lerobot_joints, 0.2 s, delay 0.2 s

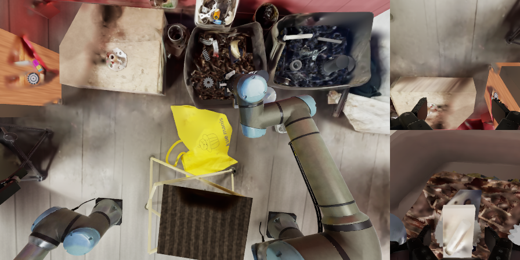R joints 108 -49 75 -131 -93 8, 721 -116 94, 24 4 -97, -17 99 0, 76. L joints 73 -126 112 -103 -82 -15, 376 534 427, 45 1 -89, -1 100 1, 88. Camera 563 20 862, -10 1 -100, 7 -100 -2
{"right_j1.pos": 107.6, "right_j2.pos": -49.1, "right_j3.pos": 74.9, "right_j4.pos": -130.8, "right_j5.pos": -92.5, "right_j6.pos": 8.0, "right_grip.pos": 86, "left_j1.pos": 73.2, "left_j2.pos": -125.6, "left_j3.pos": 111.7, "left_j4.pos": -102.7, "left_j5.pos": -82.2, "left_j6.pos": -14.9, "left_grip.pos": 100}

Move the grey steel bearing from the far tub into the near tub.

{"right_j1.pos": 107.6, "right_j2.pos": -50.6, "right_j3.pos": 73.5, "right_j4.pos": -128.1, "right_j5.pos": -92.5, "right_j6.pos": 8.0, "right_grip.pos": 87, "left_j1.pos": 73.2, "left_j2.pos": -125.6, "left_j3.pos": 111.7, "left_j4.pos": -102.7, "left_j5.pos": -82.2, "left_j6.pos": -14.9, "left_grip.pos": 100}
